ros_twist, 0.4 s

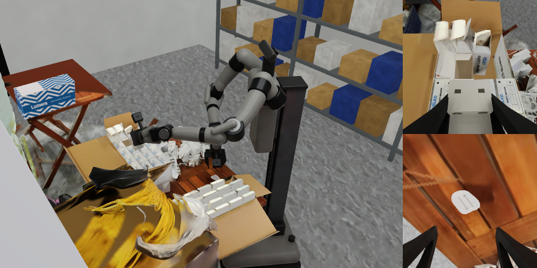R 237 68 84, 1 0 -100, 100 -5 1, 64. L 620 109 333, 40 -77 -50, -89 -46 0, 38. Camera 453 1586 1339, -8 -82 -56, -100 9 0

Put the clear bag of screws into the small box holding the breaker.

right_twist: {linear: {x: -0.011, y: -0.003, z: -0.105}, angular: {x: -0.01, y: 0.00, z: 0.00}}
right_gripper: {position: 0.065}
left_twist: {linear: {x: 0.038, y: -0.087, z: -0.008}, angular: {x: 0.10, y: -0.19, z: 0.00}}
left_gripper: {position: 0.000}
